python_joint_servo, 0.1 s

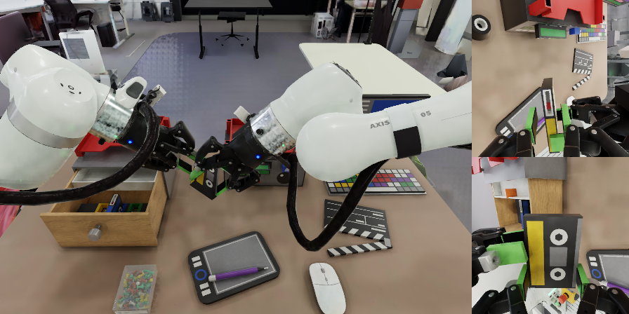R joints -45 41 92 -130 -14 159 48, 424 73 182, 0 71 -70, 0 -70 -71, 63. L joints -28 -15 5 -138 -56 138 12, 464 103 206, 15 -69 -71, -1 -72 70, 34. Camera -9 15 598, 78 -1 -62, -1 -100 0
right.servo_j([-0.791, 0.710, 1.598, -2.261, -0.237, 2.782, 0.846])
right.gripper.move(0.063)
left.servo_j([-0.495, -0.268, 0.091, -2.407, -0.969, 2.407, 0.218])
left.gripper.move(0.034)

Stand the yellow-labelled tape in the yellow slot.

right.gripper.move(0.023)
left.servo_j([-0.509, -0.233, 0.081, -2.393, -0.993, 2.435, 0.232])
left.gripper.move(0.031)
